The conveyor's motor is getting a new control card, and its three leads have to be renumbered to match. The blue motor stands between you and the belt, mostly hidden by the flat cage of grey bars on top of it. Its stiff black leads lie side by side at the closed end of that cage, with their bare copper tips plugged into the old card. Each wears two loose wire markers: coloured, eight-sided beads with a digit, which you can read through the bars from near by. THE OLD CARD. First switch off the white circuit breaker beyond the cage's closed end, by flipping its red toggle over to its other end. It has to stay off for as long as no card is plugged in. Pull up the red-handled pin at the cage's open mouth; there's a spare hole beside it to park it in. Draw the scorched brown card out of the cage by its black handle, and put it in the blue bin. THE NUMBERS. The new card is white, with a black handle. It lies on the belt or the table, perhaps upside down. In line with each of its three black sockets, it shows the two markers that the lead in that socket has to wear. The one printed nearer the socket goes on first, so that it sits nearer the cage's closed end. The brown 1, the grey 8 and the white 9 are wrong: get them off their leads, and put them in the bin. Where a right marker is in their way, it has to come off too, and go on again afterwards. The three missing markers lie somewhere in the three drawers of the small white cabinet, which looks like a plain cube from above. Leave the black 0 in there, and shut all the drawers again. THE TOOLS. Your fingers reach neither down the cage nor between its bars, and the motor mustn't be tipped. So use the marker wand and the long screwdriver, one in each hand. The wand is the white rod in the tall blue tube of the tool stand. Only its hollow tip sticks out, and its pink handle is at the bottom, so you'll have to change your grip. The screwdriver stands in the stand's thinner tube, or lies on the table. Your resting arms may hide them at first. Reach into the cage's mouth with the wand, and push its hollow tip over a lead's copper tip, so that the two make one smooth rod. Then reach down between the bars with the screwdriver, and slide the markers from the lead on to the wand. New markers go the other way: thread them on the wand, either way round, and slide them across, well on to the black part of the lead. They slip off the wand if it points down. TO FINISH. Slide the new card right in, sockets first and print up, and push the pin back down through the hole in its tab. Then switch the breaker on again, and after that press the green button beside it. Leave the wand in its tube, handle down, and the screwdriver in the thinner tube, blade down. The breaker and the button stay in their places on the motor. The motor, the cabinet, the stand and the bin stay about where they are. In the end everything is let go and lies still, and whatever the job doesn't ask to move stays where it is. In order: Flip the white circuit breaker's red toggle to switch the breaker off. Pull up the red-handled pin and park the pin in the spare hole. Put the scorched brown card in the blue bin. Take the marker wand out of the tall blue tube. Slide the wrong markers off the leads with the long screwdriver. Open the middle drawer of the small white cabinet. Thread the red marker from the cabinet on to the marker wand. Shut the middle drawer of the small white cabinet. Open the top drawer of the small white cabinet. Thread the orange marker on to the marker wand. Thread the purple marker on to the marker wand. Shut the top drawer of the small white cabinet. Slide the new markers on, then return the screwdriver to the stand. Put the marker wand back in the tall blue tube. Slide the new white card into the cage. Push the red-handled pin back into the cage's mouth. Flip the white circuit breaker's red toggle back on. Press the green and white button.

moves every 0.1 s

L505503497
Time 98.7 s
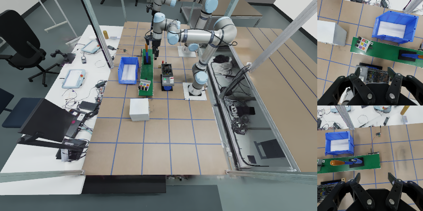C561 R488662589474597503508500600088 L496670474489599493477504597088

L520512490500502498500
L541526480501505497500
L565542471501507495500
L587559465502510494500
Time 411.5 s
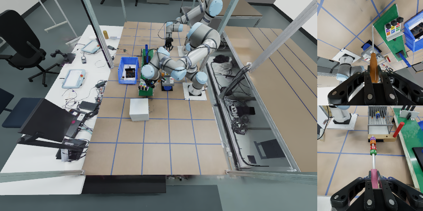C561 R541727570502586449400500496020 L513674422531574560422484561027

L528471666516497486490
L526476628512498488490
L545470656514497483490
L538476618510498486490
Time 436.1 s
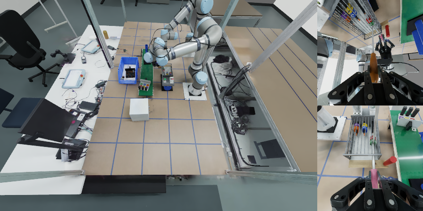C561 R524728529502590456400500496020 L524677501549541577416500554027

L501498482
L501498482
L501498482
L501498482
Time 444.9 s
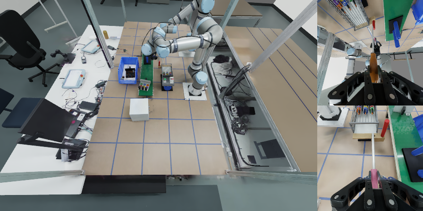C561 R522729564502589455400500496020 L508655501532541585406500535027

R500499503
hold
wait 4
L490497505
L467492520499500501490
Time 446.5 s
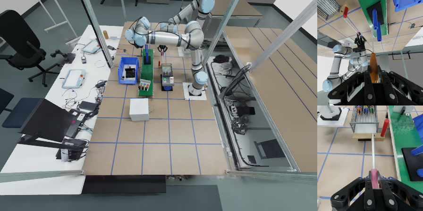C561 R522728565502589455400500496020 L475649531531543585406500534027

L486497522
L493499511
L497500506
L499500503
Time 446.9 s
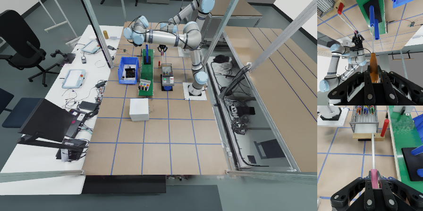C561 R522728565502589455400500496020 L472648535531542585406500535027

hold
hold
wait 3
R498486518
R496471536499502500490
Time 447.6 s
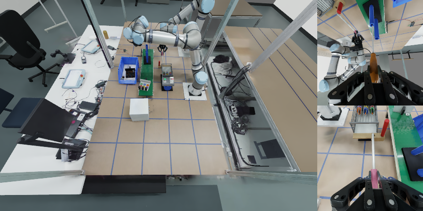C561 R522728566502589455400500496020 L472648535531542585406500535027

R494456554
R492445566499503500490
R492440571499504500490
R494452556499503501490
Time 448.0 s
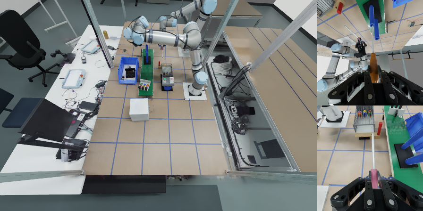C561 R521717580501589454400501499020 L472648535531542585406500535027

R495452557499503501490
R495450559499503501490
R493446565499503500490
R493441570499504500490
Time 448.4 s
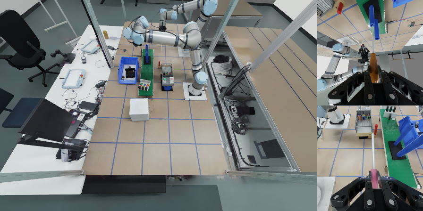C561 R519707592500589454400500501020 L472648535531542585406500535027

R495453555499503500490
R495452557500503500490
R497465541
R498476529
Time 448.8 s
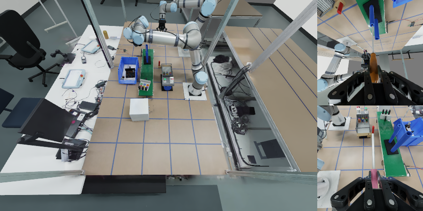C561 R518694607499588453400500503020 L472648535531542585406500535027

R499485517
R499492509
R499495504
R500497502
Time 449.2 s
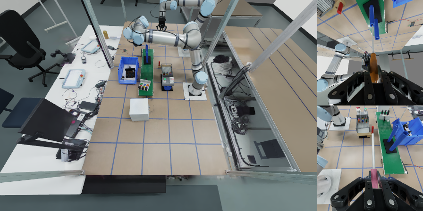C561 R517692610498588453400500504020 L472648535531542585406500535027

hold
hold
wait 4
L500503503
L501506506
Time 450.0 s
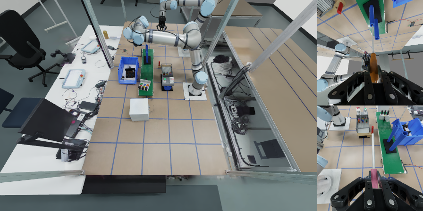C561 R518691611498588453400500504020 L472648535531542585406500535027

L501508508499500499490
L502511510
L503510510
L503510510498500500490
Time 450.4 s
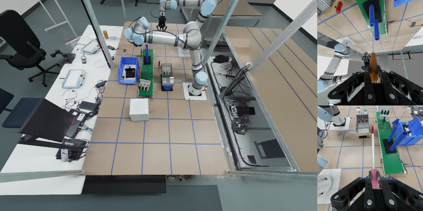C561 R518691611498588453400500504020 L472650537532543585406501535027

L503509509
L503508507
L502506505
L502504503
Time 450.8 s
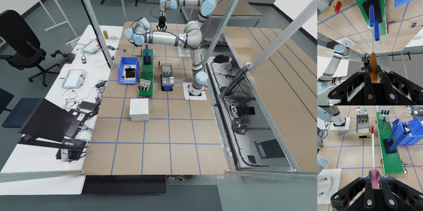C561 R518691610498588453400500504020 L473652539531544584406501534027

L502504503
L502504503
L502504503
L502505503
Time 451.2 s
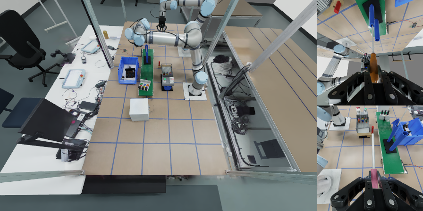C561 R518691610498588453400500504020 L473653540531544584406501534027

L502505504
L502505504
L502507503
L501508501
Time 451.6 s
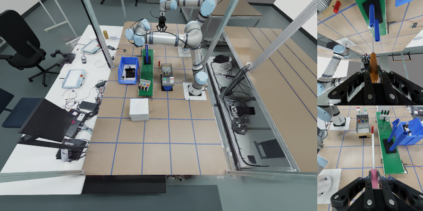C561 R518691610498588453400500504020 L473654541531544584406501534027

L501510500
L500511499
L500514499
L500517499
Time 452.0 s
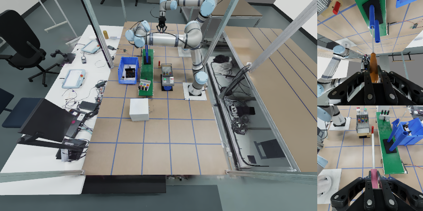C561 R518691610498588453400500504020 L473657541531544584406501534027

L500520499
L500522499
L500523499
L500523499
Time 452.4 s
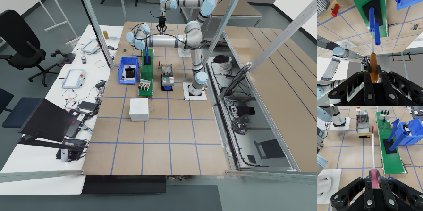C561 R518691610498588453400500504020 L474661541531544584406501534027

L500524500
L500524500
L500525500
L500525500
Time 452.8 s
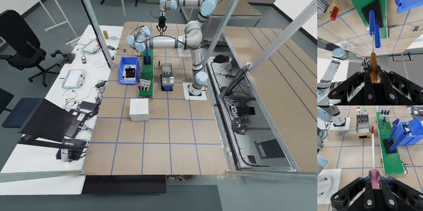C561 R518691610498588453400500504020 L474666541531544584406500534027

L500525499
L500525499
L500525499
L500525499
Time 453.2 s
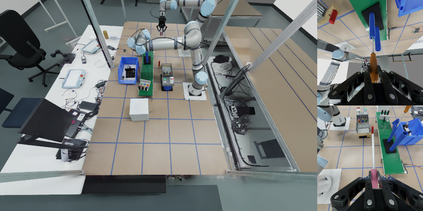C561 R518691610498588453400500504020 L474672541531544584406501534027

L499520499
L499519499
L499518500
L500517500
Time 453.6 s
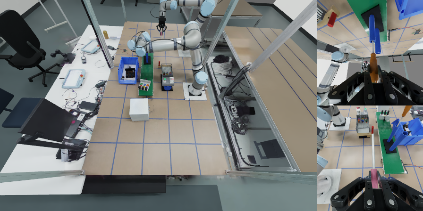C561 R518691610498588453400500504020 L474676541531544584406500534027

L500516500
L500516500
L500515499
L500514499
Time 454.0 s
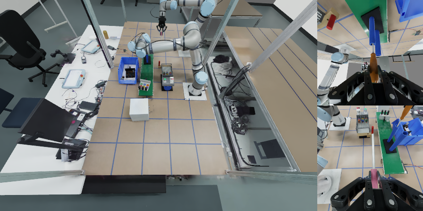C561 R518691610498588453400500504020 L473679541531544584406500534027

L500513499
L500512499
L500512499
L500511499
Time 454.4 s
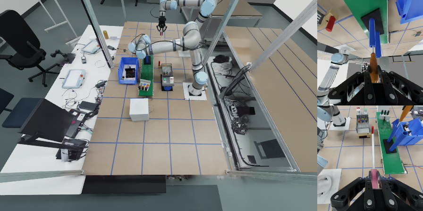C561 R518691610498588453400500504020 L474681541531544584406501534027

L500510500
L500509500
L500508500
L500508500
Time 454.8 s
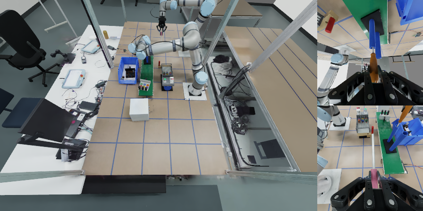C561 R518691610498588453400500504020 L473683541531544584406500534027

L500508500
L500507499
L500507499
L500507499
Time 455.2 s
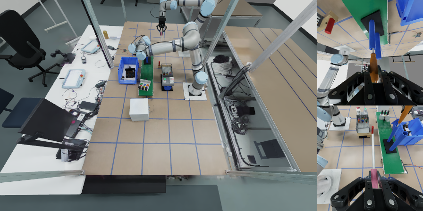C561 R518691610498588453400500504020 L473684541531544584406500534027

L500507500
L500507500
L500507500
L500507500
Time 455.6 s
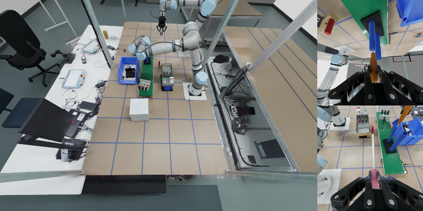C561 R518691610498588453400500504020 L473685541531544584406500534027

L500507500
L500507499
L501506499
L501505499
